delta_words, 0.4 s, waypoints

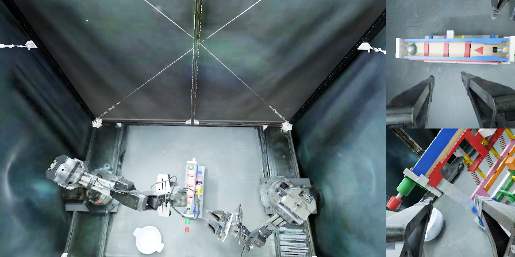R 89 1091 98, -87 -1 49, 36 67 65, 50. L -42 925 182, 52 79 32, 3 36 -93, 32. Camera 1244, 2 89 45, 100 -2 0

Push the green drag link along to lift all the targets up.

R left 2 down 18 away 27 tipnear 22 cw 6 tipleft 13 L right 0 open 1
